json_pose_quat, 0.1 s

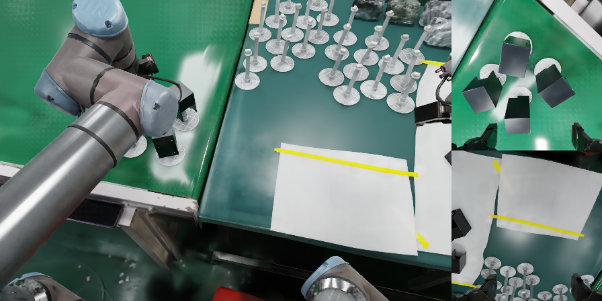R 369 -368 407, 48 -2 -88, 0 100 -2, 87. L 555 281 314, 38 19 -90, -43 90 1, 87. Camera 9 8 880, 53 4 -85, 2 -100 -4
{"right": {"position": [0.369, -0.368, 0.407], "rotation": [0.245, -0.003, 0.969, -0.011], "gripper": 0.087}, "left": {"position": [0.555, 0.281, 0.314], "rotation": [0.214, -0.214, 0.952, 0.053], "gripper": 0.087}}

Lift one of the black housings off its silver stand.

{"left": {"position": [0.622, 0.227, 0.245], "rotation": [0.224, -0.293, 0.926, 0.076]}}
